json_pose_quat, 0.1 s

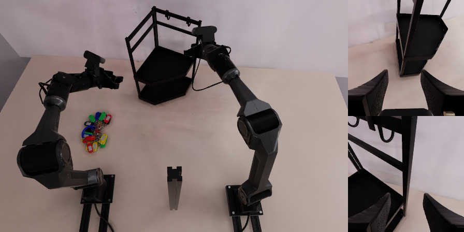R 538 -82 288, 81 21 -54, 25 -97 0, 49. L 383 252 251, 66 -46 -59, -50 -86 11, 49. Camera -162 -24 911, 50 3 -87, 8 -100 1
{"right": {"position": [0.538, -0.082, 0.288], "rotation": [0.060, -0.872, -0.108, -0.474], "gripper": 0.049}, "left": {"position": [0.383, 0.252, 0.251], "rotation": [0.165, 0.868, -0.206, 0.420], "gripper": 0.049}}

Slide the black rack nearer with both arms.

{"right": {"gripper": 0.050}, "left": {"position": [0.417, 0.225, 0.289], "rotation": [0.146, 0.842, -0.243, 0.459], "gripper": 0.050}}
